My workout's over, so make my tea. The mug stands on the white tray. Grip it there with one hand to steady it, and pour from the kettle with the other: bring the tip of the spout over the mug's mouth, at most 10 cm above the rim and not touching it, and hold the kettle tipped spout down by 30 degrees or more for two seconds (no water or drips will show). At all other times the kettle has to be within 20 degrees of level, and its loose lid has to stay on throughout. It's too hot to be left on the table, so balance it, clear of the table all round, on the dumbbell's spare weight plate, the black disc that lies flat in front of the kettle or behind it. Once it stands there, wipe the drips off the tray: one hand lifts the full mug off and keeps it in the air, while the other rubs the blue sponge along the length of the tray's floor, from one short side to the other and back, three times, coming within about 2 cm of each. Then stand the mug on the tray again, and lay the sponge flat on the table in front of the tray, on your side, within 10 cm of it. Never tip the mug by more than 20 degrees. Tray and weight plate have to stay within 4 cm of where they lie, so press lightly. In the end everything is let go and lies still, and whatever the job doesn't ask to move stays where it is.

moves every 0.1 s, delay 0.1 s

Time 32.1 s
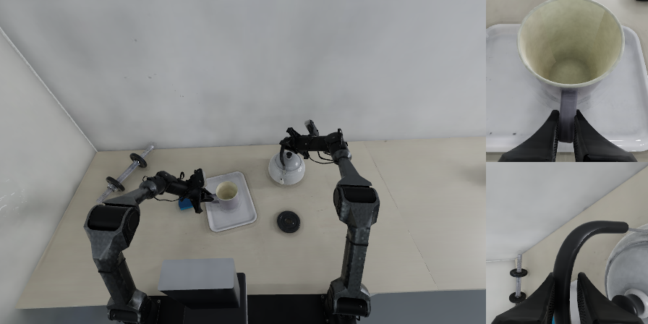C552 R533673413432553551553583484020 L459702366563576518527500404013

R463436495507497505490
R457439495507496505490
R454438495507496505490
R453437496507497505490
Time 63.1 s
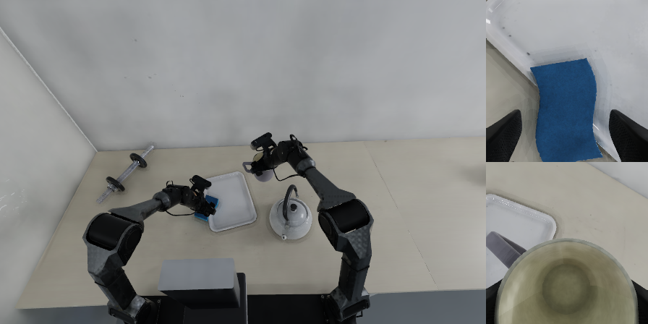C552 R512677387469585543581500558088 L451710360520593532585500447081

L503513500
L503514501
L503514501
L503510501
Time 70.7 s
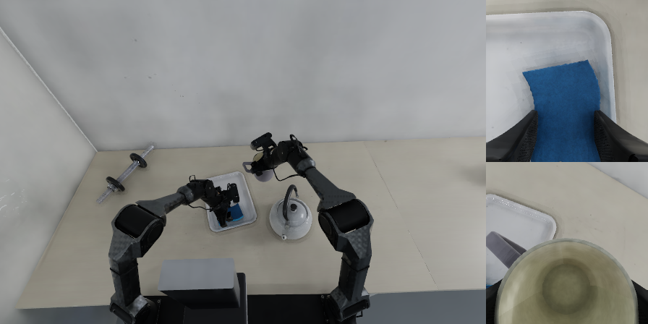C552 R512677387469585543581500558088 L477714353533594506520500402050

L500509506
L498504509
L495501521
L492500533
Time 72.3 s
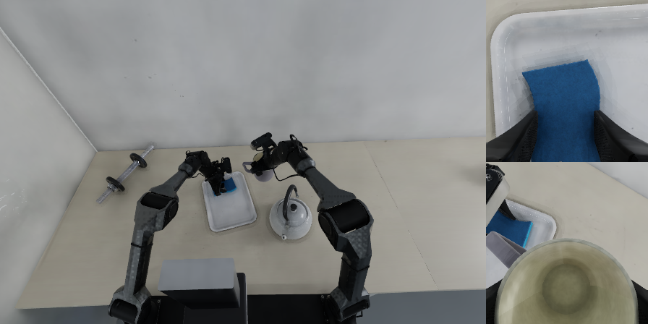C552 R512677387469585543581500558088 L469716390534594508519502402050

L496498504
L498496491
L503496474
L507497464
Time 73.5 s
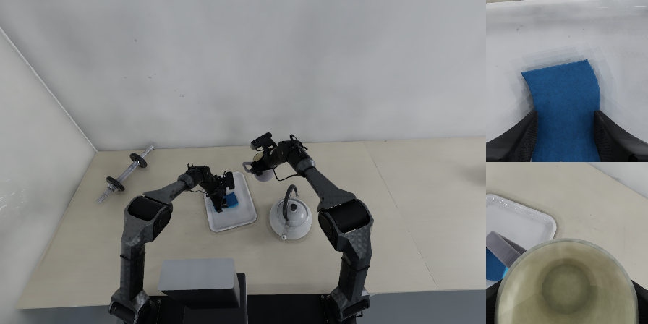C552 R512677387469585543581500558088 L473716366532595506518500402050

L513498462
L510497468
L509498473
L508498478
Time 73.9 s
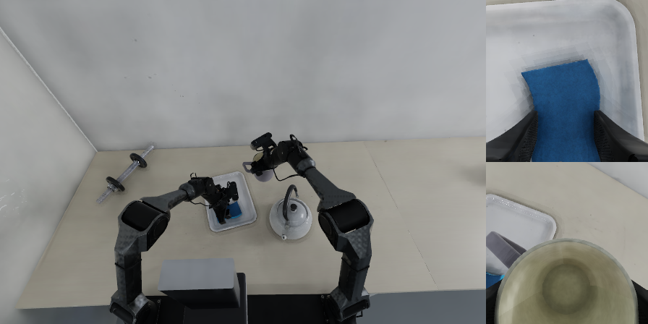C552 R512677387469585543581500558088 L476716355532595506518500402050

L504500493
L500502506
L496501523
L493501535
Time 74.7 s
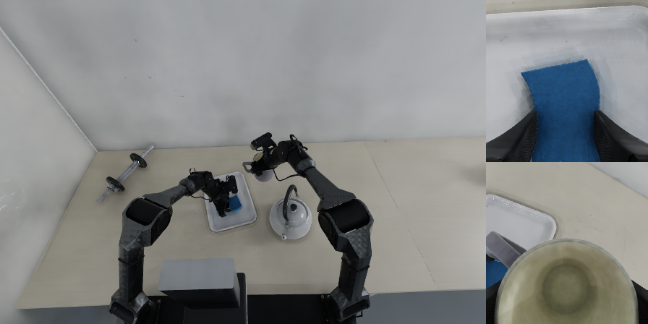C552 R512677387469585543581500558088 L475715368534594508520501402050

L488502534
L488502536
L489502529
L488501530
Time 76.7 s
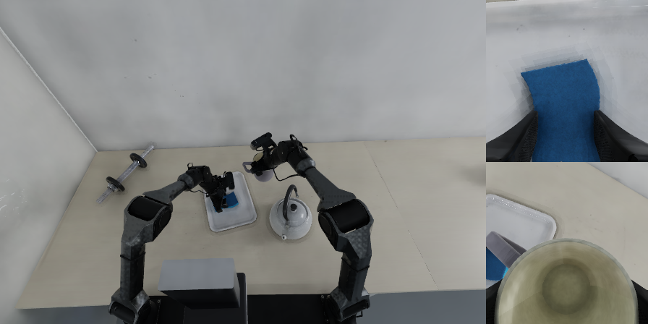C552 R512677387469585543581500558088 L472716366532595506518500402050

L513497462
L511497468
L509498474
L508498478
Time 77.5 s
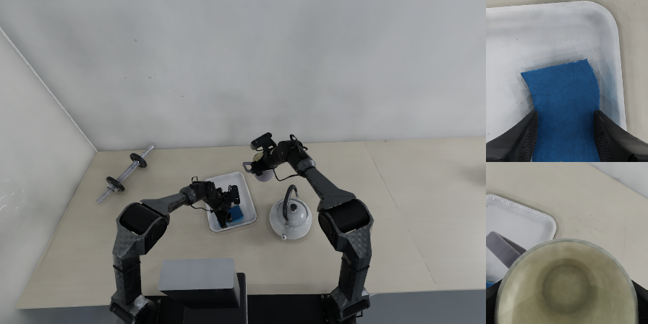C552 R512677387469585543581500558088 L477716357533594508519501402050

L491501532
L489502533
L489502535
L489502532
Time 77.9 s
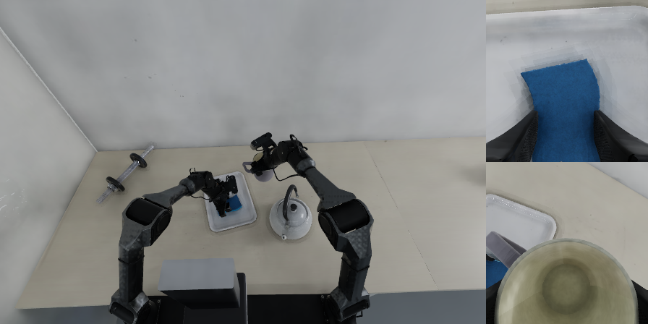C552 R512677387469585543581500558088 L475715368534594508520501402050

L488501534
L487502536
L489502529
L488502530
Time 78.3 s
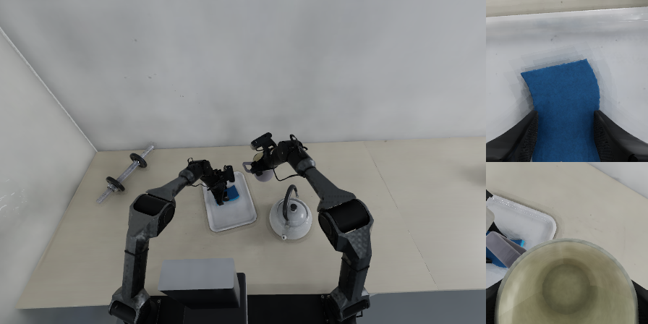C552 R512677387469585543581500558088 L471715380534594508520501402050

L488502533
L490501525
L490502520
L492502516
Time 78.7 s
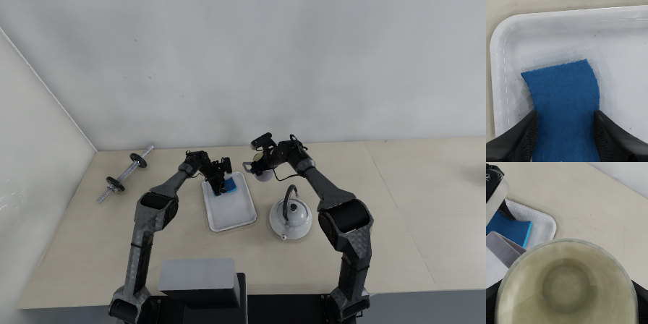C552 R512677387469585543581500558088 L469716389534594508519502402050

L496499504
L499496491
L504497475
L507496464
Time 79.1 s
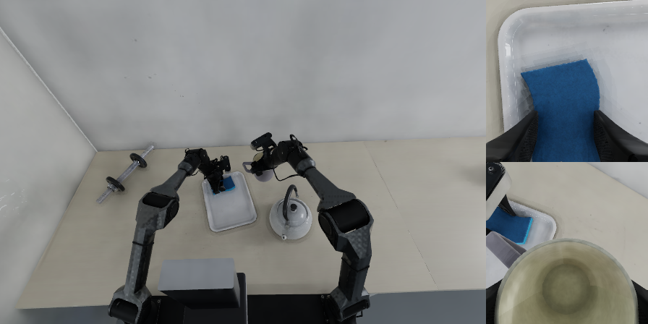C552 R512677387469585543581500558088 L467716388533594506519499402050

L508497472
L511497470
L513497466
L511497470
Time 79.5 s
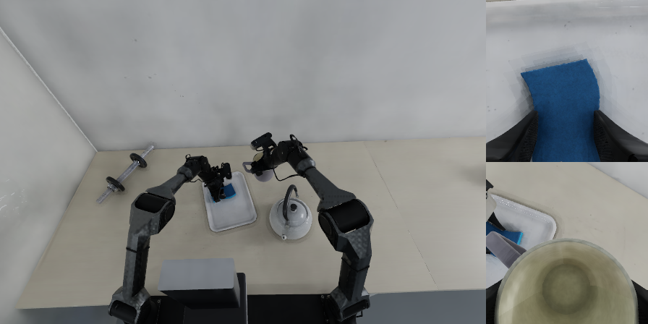C552 R512677387469585543581500558088 L469716377532595506519500402050

L513497467
L513497464
L512497466
L512497464
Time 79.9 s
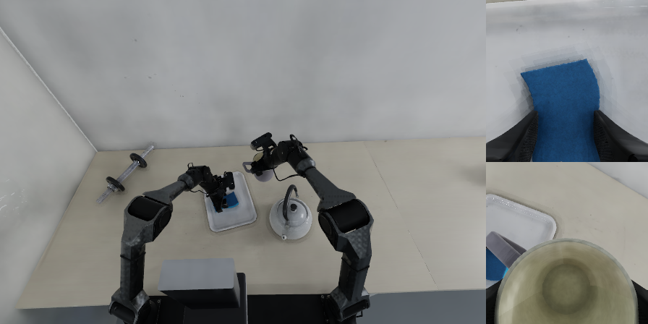C552 R512677387469585543581500558088 L473716366532595506518500402050

L512497464
L511498468
L510498473
L508498477
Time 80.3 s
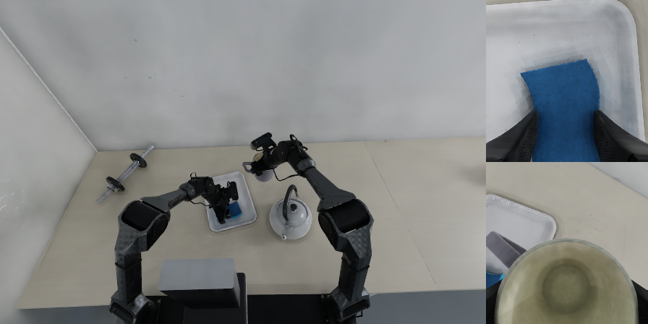C552 R512677387469585543581500558088 L476716355532595506518500402050

L505498485
L504495492
L502492496
L502480497
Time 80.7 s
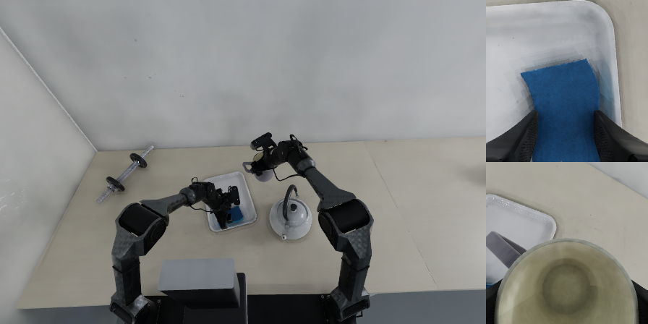C552 R512677387469585543581500558088 L477715352532594507518501402050

L501471497
L501475497
L501484498
L501492499
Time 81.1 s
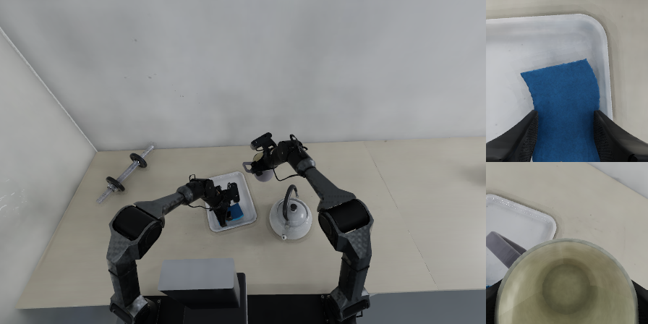C552 R512677387469585543581500558088 L477709352533594507519500402050

L501495499
L502495500
L502494500
L502495500
L502495500
L502495500
L502495500
L502495500
L502495500
L501496500
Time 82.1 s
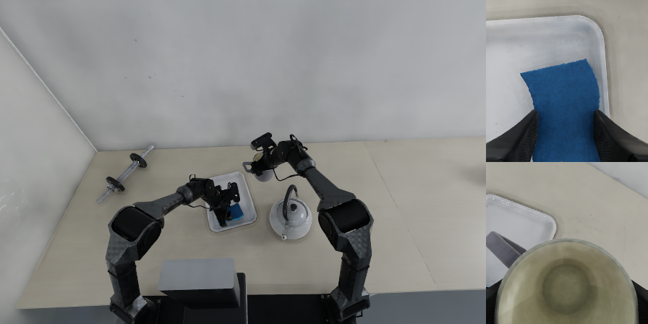C552 R512677387469585543581500558088 L477708352532594507519501402050

L500498500
hold
hold
hold
hold
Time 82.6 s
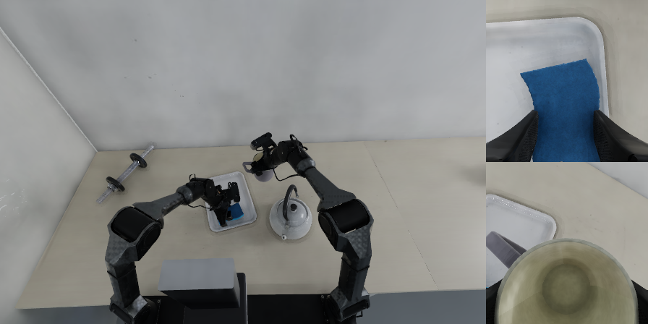C552 R512677387469585543581500558088 L477708352533594508519501402049

hold
hold
hold
hold
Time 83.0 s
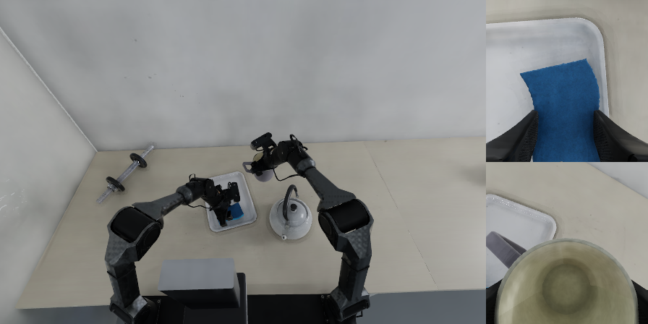C552 R512677387469585543581500558088 L477708352533594508519502402049

hold
hold
hold
hold
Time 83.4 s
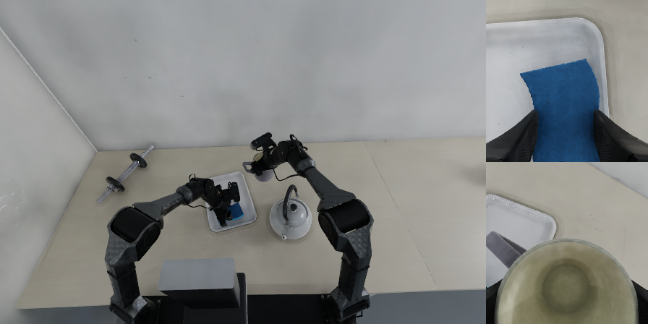C552 R512677387469585543581500558088 L477708352533594508519502402049

hold
hold
hold
hold
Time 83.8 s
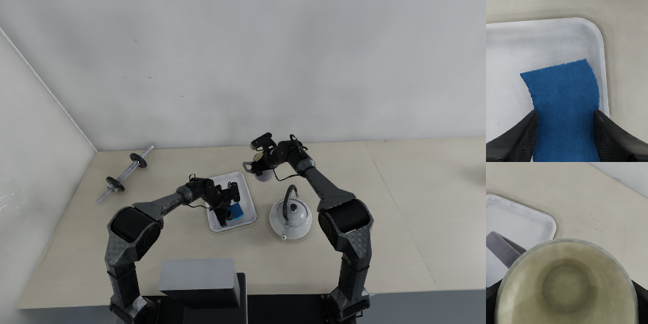C552 R512677387469585543581500558088 L477708352533594508519502402049

hold
hold
L498500504
L496500508
L495500511500500501500
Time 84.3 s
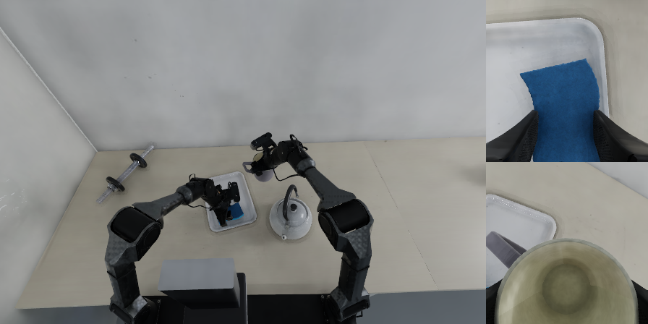C552 R512677387469585543581500558088 L477707353533594508519502402049

L496502509
L495504509
L494506509
L493506510498500502500
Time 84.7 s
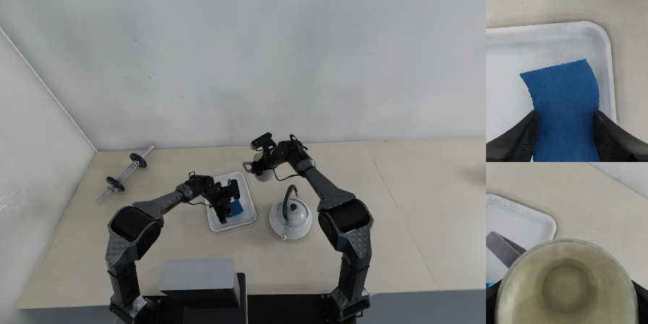C552 R512677387469585543581500558088 L477706355533594509519503402049

L493506510
L494506508
L495506505
L496505503
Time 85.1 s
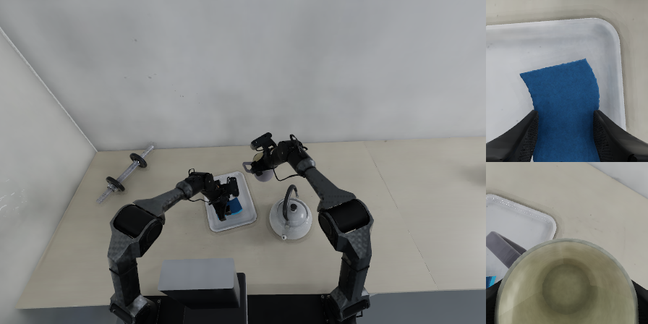C552 R512677387469585543581500558088 L476707357532595508519502402049

L497505503
L497505503
L497505503
L497505502
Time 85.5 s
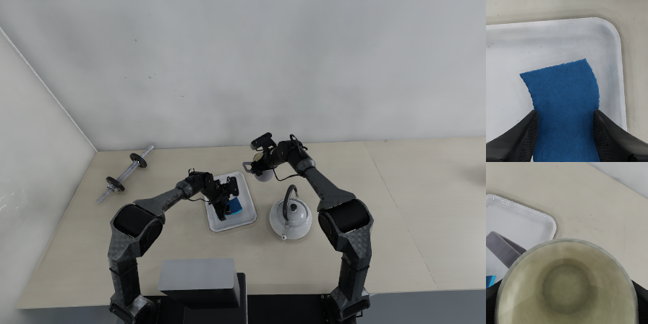C552 R512677387469585543581500558088 L476706357532595508519502402049

L497505502
L498504502
L498504502
L498504501
L498503501
L498503501
L498503501
L498503501
L498503501
L498503501
L499502501
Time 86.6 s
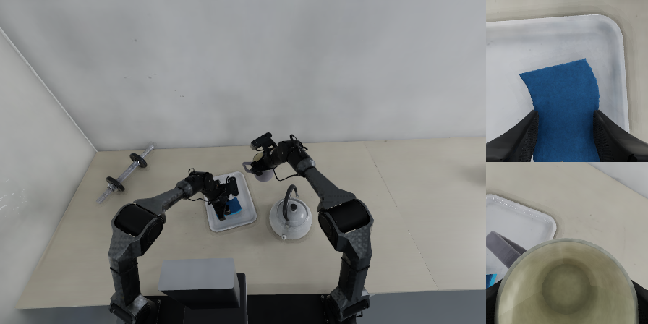C552 R512677387469585543581500558088 L475708358531595507519501402049

hold
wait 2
L503511490
L505522480
L505524478
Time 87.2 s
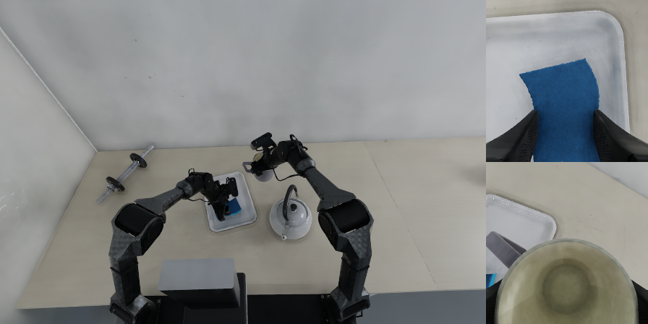C552 R512677387469585543581500558088 L474711355530595506519500402049

L507519485
L507514492
L503509504
L500505512
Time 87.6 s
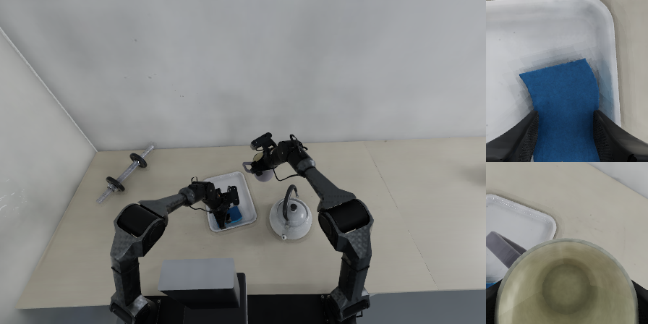C552 R512677387469585543581500558088 L475716352530595506518501402049

L496502525
L493501536
L492502532
L491503532
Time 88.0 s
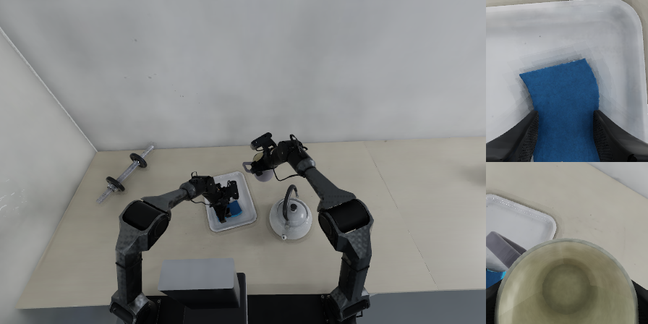C552 R512677387469585543581500558088 L474715362531595507519501402049

L490502534
L490502532
L488502534
L489502536
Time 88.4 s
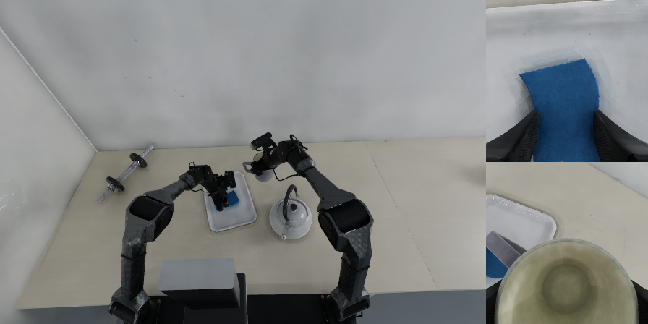C552 R512677387469585543581500558088 L471715375532595507519501402049

L491502529
L490502530
L489502533
L491502526
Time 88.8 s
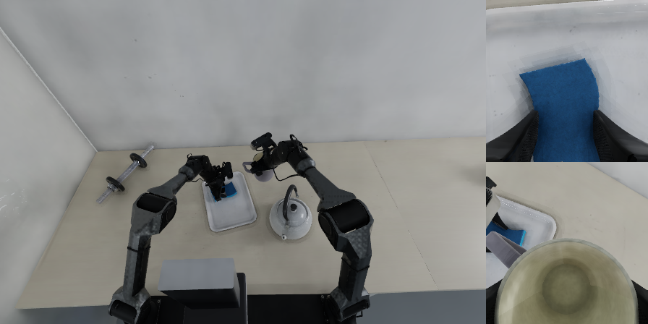C552 R512677387469585543581500558088 L468715387532595508519501402049

L492502519
L494502514
L498499503
L500497492
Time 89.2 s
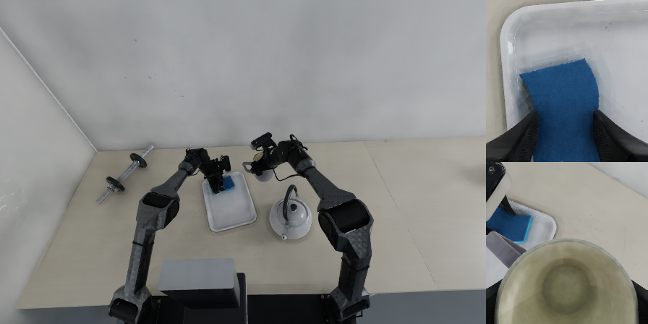C552 R512677387469585543581500558088 L467715391531595507519501402049

L505498475
L509497463
L510498471
L513498469
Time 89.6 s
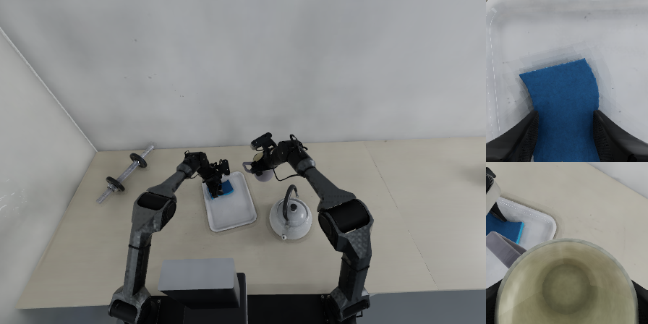C552 R512677387469585543581500558088 L467715382530595505519500402049

L514498465
L513498469
L514498466
L514499462
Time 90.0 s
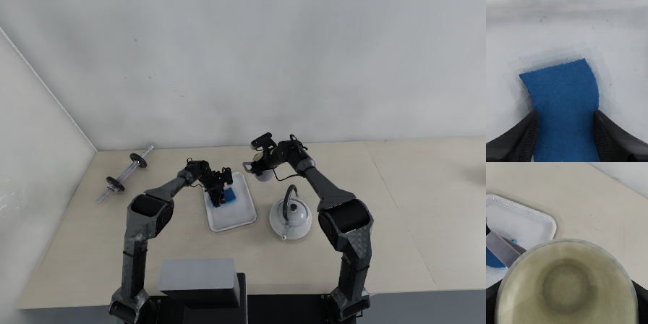C552 R512677387469585543581500558088 L469715372530595506518500402049

L513499464
L515499463
L515499460
L512499466
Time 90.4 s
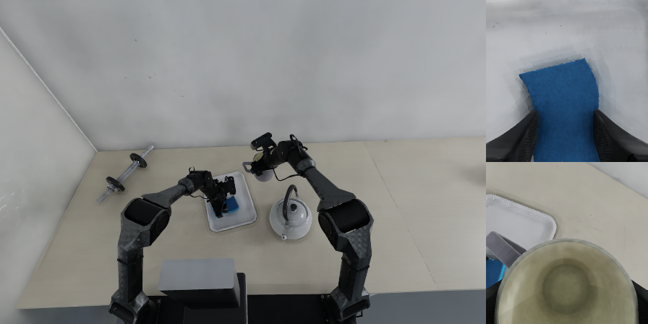C552 R512677387469585543581500558088 L473715360530595506517501401049

L510499471
L509499476
L505501490
L502503504
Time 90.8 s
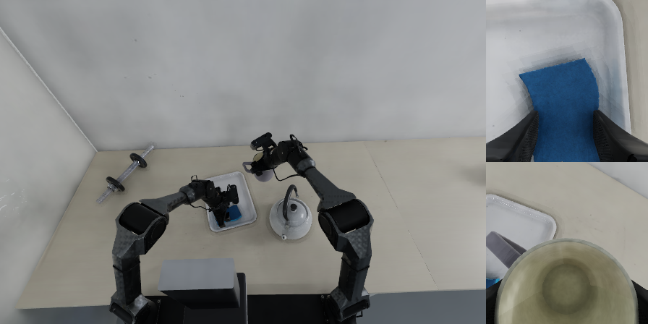C552 R512677387469585543581500558088 L475716353530595506517501401049

L497503522
L495502534
L493502532
L491502533
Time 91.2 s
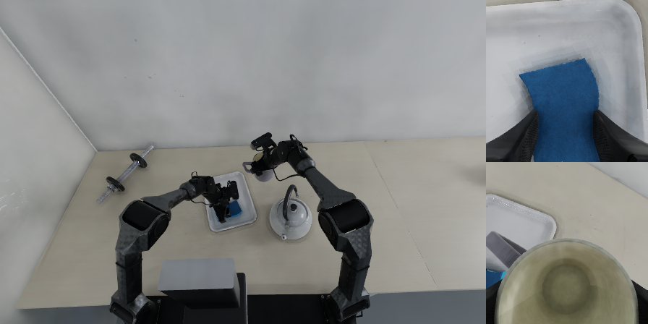C552 R512677387469585543581500558088 L474715362531595507519501402049

L490503535
L491502532
L489502534
L489502536
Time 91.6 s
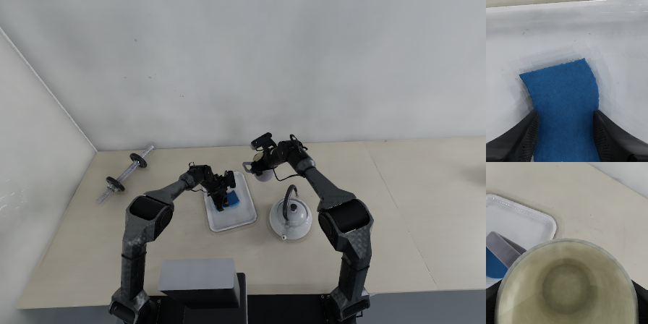C552 R512677387469585543581500558088 L472715373532595507519501402049

L490502529
L489502530
L490502533
L492502525
